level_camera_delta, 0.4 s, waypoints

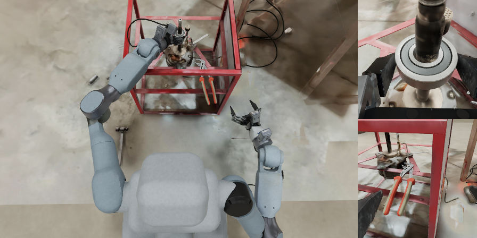R 310 970 395, -28 26 92, 95 -4 30, 101. L 16 974 807, 49 51 71, 82 0 -57, 64. Camera 1514, 1 95 31, 100 -1 0

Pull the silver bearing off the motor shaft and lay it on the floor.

L500365505501500500459
